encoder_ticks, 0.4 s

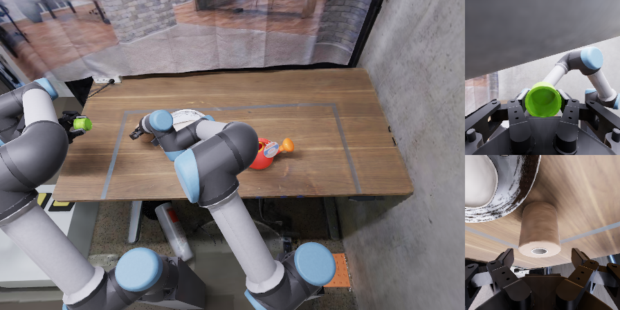R joints -147 -41 84 -175 -78 -192, 604 373 82, 44 54 -71, -77 63 0, 85. L joints -146 -51 69 2 -144 196, 425 462 339, 0 -98 19, -100 0 0, 42. Camera -134 -32 1042, 52 1 -86, -3 -100 -2
380,1579,2998,52,1160,-139,85,392,1465,2830,2066,411,4274,42

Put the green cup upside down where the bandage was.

377,1549,3011,67,1162,-142,85,392,1465,2830,2066,411,4274,2
